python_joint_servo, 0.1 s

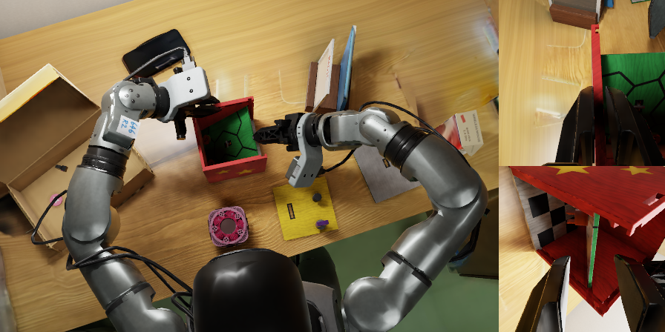R joints -94 -67 96 4 -24 -38 6, 302 -50 117, 19 69 -70, -4 71 70, 31. L joints -92 45 -77 40 -54 9 -65, 367 30 135, 5 -77 -64, -100 -6 -1, 7. Camera 97 10 942, 19 -3 -98, -15 -99 0
right.servo_j([-1.643, -1.161, 1.669, 0.067, -0.413, -0.666, 0.104])
right.gripper.move(0.031)
left.servo_j([-1.608, 0.780, -1.352, 0.693, -0.947, 0.155, -1.141])
left.gripper.move(0.007)

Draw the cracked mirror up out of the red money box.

right.servo_j([-1.633, -1.141, 1.667, 0.072, -0.411, -0.650, 0.103])
right.gripper.move(0.030)
left.servo_j([-1.600, 0.775, -1.360, 0.695, -0.943, 0.158, -1.139])
left.gripper.move(0.000)
